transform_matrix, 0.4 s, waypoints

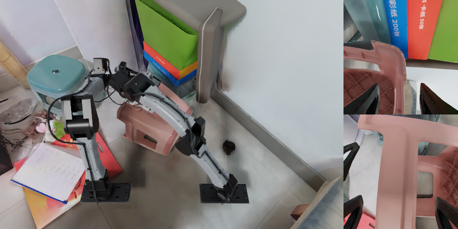R 354 89 350, 57 -10 -82, -46 -86 -22, 89. L 492 138 329, 25 -95 -19, 6 -18 98, 50. Camera -146 -14 1014, 53 -1 -85, 0 -100 2
right matrix: 0.683 -0.462 0.566 0.354 -0.501 -0.860 -0.098 0.089 0.532 -0.217 -0.819 0.350; gripper: 0.089
left matrix: 0.966 0.056 0.251 0.492 0.257 -0.179 -0.950 0.138 -0.008 0.982 -0.187 0.329; gripper: 0.050

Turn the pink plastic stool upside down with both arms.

right matrix: 0.683 -0.459 0.568 0.353 -0.501 -0.861 -0.093 0.090 0.532 -0.221 -0.818 0.351; gripper: 0.088
left matrix: 0.967 0.044 0.252 0.493 0.256 -0.182 -0.949 0.138 0.004 0.982 -0.187 0.330
